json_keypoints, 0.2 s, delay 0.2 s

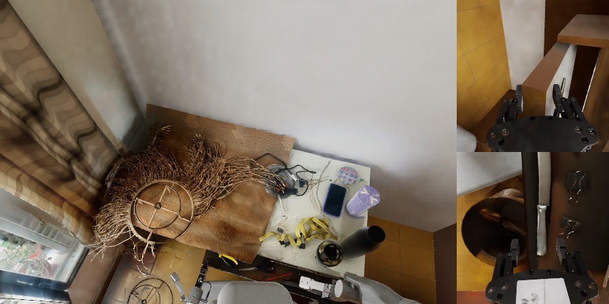R 133 -326 -48, 4 13 -99, 96 -28 0, 50. L 266 167 -146, 87 -26 -41, 40 -12 91, 39. Camera 53 44 1311, 49 1 -87, 0 -100 -1
{"right": {"points": [128.2, -342.6, 71.2, 99.2, -316.8, -47.6, 166.5, -336.1, -47.6]}, "left": {"points": [161.4, 197.7, -95.8, 277.8, 163.2, -118.8, 254.5, 170.4, -172.3]}}

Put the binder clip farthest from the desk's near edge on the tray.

{"right": {"points": [128.1, -342.5, 71.3, 99.2, -316.7, -47.6, 166.5, -336.1, -47.5]}, "left": {"points": [198.0, 186.2, -95.5, 306.6, 154.3, -136.5, 298.7, 156.7, -154.6]}}
